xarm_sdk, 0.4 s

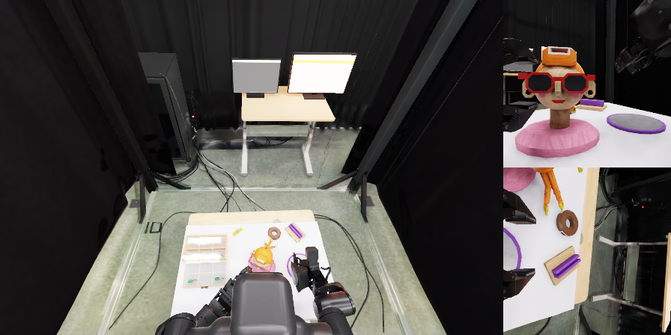R 364 -237 151, 82 8 -57, 12 -99 3, 54. L 310 16 110, 75 -66 0, 1 0 -100, 47. Camera -42 38 1211, 68 -4 -73, -3 -100 2
right.set_servo_cartesian([364.0, -236.6, 151.4, 177.5, -55.3, 8.8])
right.set_gripper_position(437)
left.set_servo_cartesian([309.9, 15.6, 109.8, -89.9, 0.3, -131.1])
left.set_gripper_position(386)

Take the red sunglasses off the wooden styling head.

right.set_servo_cartesian([364.2, -236.3, 151.8, 177.5, -55.4, 9.0])
right.set_gripper_position(0)
left.set_servo_cartesian([317.1, 8.1, 109.1, -90.0, 0.2, -131.2])
left.set_gripper_position(387)
